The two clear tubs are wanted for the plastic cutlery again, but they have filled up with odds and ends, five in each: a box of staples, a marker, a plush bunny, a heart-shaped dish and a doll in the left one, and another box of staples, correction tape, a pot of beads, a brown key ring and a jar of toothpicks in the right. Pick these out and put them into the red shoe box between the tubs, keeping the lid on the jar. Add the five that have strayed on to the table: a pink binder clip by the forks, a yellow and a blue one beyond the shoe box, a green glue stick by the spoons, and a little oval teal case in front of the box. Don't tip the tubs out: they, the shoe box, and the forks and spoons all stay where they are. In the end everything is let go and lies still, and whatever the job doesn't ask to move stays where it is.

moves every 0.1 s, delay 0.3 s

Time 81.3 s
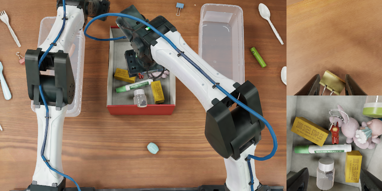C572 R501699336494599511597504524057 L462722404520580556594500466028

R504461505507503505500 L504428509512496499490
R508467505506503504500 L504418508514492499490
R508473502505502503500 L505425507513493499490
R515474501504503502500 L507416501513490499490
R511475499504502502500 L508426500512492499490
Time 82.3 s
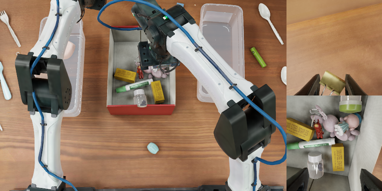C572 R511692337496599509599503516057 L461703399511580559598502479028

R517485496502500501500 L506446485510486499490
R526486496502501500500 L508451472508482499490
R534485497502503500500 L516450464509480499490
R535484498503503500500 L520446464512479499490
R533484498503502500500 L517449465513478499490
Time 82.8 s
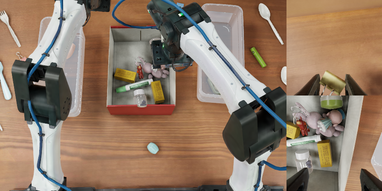C572 R520691337498600508599502511057 L463695391500581559600504494028

R533485498502501500500 L513455465512477499490
R533486498502501500500 L512459464512476499490
R533487498502501500500 L511461464511476499490
R533487497502501500500 L513459465512477498490
R533486497502501500500 L513457466514476497490
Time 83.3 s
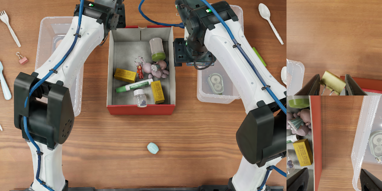C572 R534691337499600506600500504057 L471692374485581557599508514028

R532491497501501500500 L515463468513476497490
R530496497500501499500 L517469471512476497490
R527503496498501499500 L515476472512477498490
R523505496498501499500 L514478478513478498490
R516505497 L512479488513482497490
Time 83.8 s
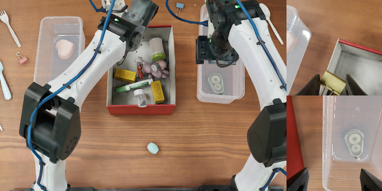C572 R549691338501600505600499499057 L478692356468581550592514536028

R510507498499500499500 L510486496513484497490
R506508500500500499500 L508491499512486498490
R505509500500501500500 L508492499510488499490
R505508500 L509491500510490499490
R504507500 L509488503510491498490
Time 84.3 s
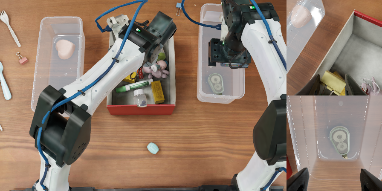C572 R557695337502600501600498496057 L481694345457579543582516555028

R503506500500500499500 L509486504510493498490
R503506500 L509485505510494498490
R503505500500501499500 L510486504509495498490
R502505500 L510486505509496499490
R501504500 L509486506509496499490
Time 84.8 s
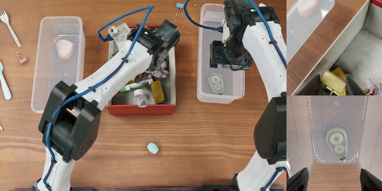C572 R559698337502600501600498494057 L481699342451579538576517563028

R501503500 L509484508509497499490
L509482509509498498490
L509480509509499498490
L509480509509500498490
L509479509509500498490
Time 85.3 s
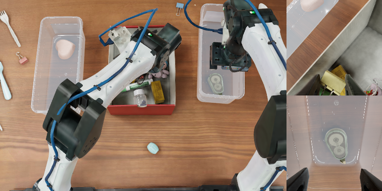C572 R559700337502600500600498494057 L481701341448578535572518567028

L509480508509500499490
L508482507508500499490
L505487504505500499490
L501491502503500499490
L500493501
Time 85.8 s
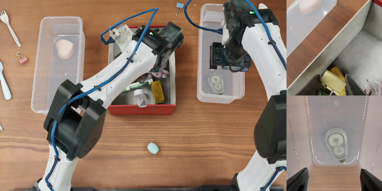C572 R559700337502600500600498494057 L483699342449577538572515568028

L500494500
L500495500
L500495500
L500495500
L500495500
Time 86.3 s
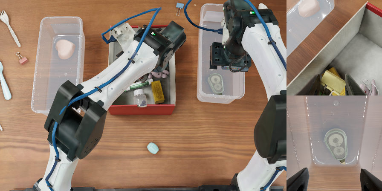C572 R559700337502600500600498494057 L484698343449576540572513568028

L500496500
hold
hold
hold
hold
R500514501 L500510500
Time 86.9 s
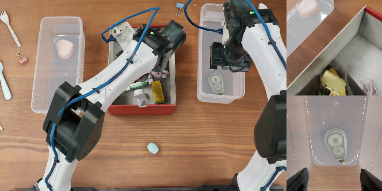C572 R559700337502600500600498493057 L484697343449576541572511568028

R501529501 L500519500
R501528498 L499521498
R501532497497500500500 L496529494497500502490
R500537499 L497535495497500502490
R500528498 L496540494496500503490
R501516495496500500500 L497543494495500503490
R500504499 L496538493495500504490
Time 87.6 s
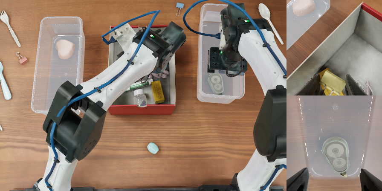C572 R559708338502600503600498493057 L485699344451576543572508568028

L495533492494500505490
L494529491493500505490
L495527492494500505490
L495527492494500505490
L495527492494500505490
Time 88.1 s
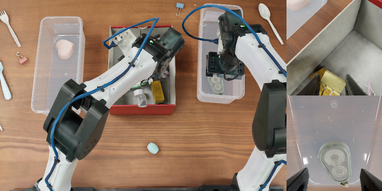C572 R560715338502600501600498493057 L485705345452576545573505569028

R499514501 L496532494495500504490
R499528501 L499531497497500502490
R500532497 L500520498
R500528492497499500500 L499510498
R500514495 L500503499500500500514
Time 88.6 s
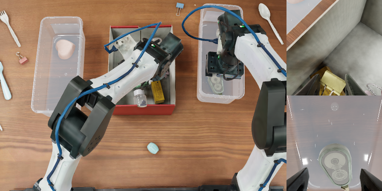C572 R560717339502600502600498493057 L484713343450576541572511568028

R500505497 L500501499500500500513
R500502497 L500501499500500500511
R500502497
R500502497
R500502497
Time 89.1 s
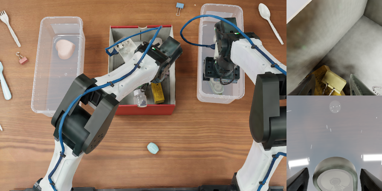C572 R560725338502600501600498493057 L484716343449576540572512568039

R500501498500500500460
R500500499500500500460
R500499500500500500460
R500499500500500500460
R500499500500500500460
